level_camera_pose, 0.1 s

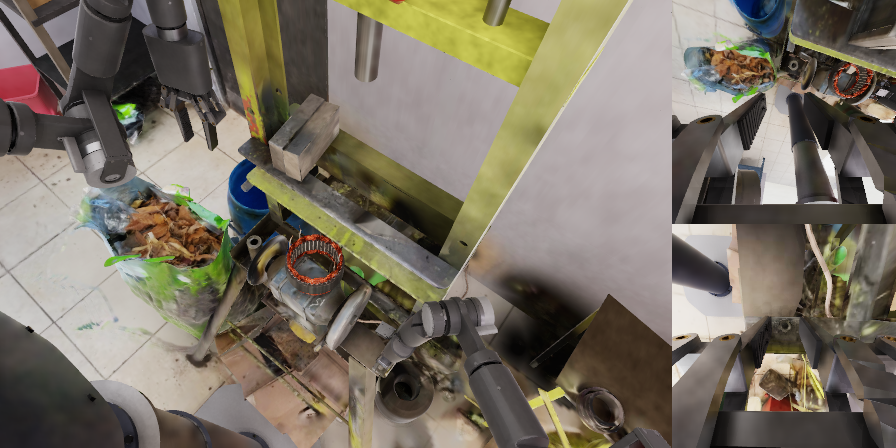R 128 981 244, -9 99 10, 61 -2 79, 32. L -240 562 515, -5 99 -13, 92 0 -39, 43. Camera 1654, 0 86 51, 100 0 0
R532745311491599510561498579032 L440640379495599487592500461043

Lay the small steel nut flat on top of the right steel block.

R532746311491599510561498579034 L440640379495599487592500461045
